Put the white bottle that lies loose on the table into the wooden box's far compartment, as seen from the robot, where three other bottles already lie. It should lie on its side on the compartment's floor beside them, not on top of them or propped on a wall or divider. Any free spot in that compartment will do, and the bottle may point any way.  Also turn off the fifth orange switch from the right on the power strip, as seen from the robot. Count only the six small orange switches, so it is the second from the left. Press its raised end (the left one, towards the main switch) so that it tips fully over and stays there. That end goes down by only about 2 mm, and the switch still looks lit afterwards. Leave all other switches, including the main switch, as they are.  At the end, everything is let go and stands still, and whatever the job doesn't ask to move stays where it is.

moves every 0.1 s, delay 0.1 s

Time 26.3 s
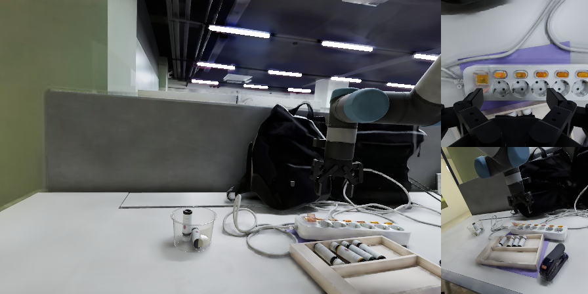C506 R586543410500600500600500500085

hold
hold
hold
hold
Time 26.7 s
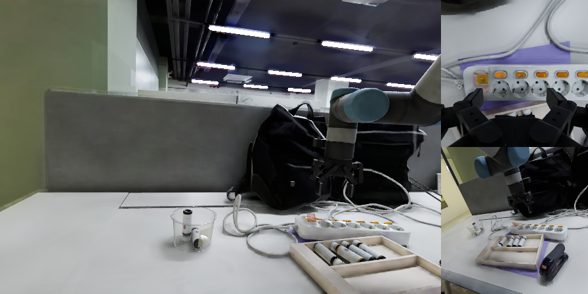C506 R586543410500600500600500500085

hold
hold
hold
hold
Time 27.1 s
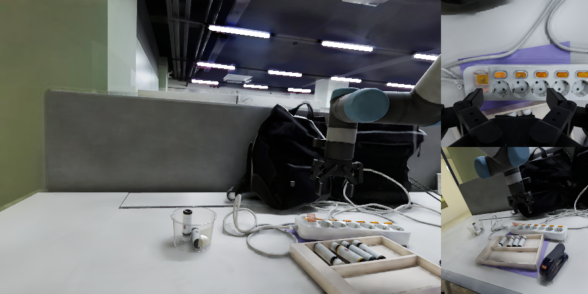C506 R586543410500600500600500500085

hold
hold
hold
hold
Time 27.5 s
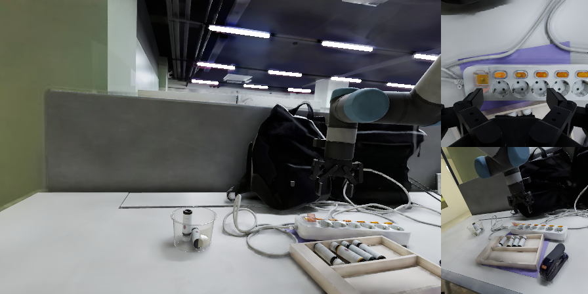C506 R586543410500600500600500500085

done
